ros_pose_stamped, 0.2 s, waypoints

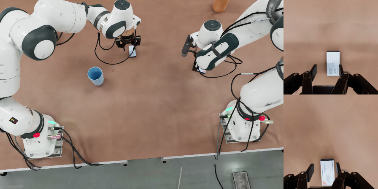R 290 -337 37, -3 0 -100, 89 -45 -2, 58. L 428 35 44, -2 -3 -100, 4 -100 3, 59. Camera -277 4 1184, 34 -2 -94, -8 -100 -1
right_pose: {position: {x: 0.2901, y: -0.3375, z: 0.0373}, orientation: {x: -0.852, y: -0.524, z: 0.010, w: 0.008}}
right_gripper: {position: 0.0585}
left_pose: {position: {x: 0.4282, y: 0.0349, z: 0.0438}, orientation: {x: 1.000, y: 0.018, z: -0.012, w: 0.015}}
left_gripper: {position: 0.0585}

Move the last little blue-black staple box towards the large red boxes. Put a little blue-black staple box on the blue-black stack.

right_pose: {position: {x: 0.2855, y: -0.3613, z: 0.0386}, orientation: {x: -0.845, y: -0.535, z: 0.000, w: 0.000}}
right_gripper: {position: 0.0583}
left_pose: {position: {x: 0.4313, y: 0.0291, z: 0.0399}, orientation: {x: 1.000, y: 0.026, z: -0.001, w: -0.001}}
left_gripper: {position: 0.0580}
